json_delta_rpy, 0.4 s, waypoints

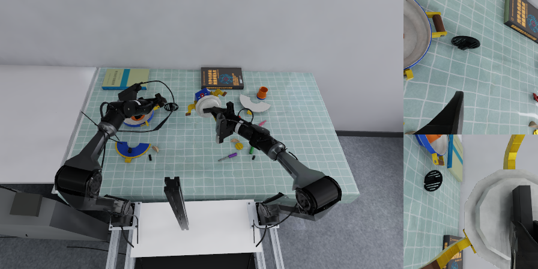R 329 -74 292, 71 67 -20, 28 -1 96, 10. L 389 180 250, 64 -32 -70, 12 -86 50, 98. Camera -194 -8 968, 52 -2 -85, -1 -100 2

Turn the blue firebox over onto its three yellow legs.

{"right": {"position": {"x": -48.1, "y": 0.1, "z": 6.8}, "rotation": {"roll": -6.5, "pitch": -13.3, "yaw": 12.5}, "grip": 0.00}, "left": {"position": {"x": -27.0, "y": -59.3, "z": 27.6}, "rotation": {"roll": -16.3, "pitch": 9.5, "yaw": -7.0}}}
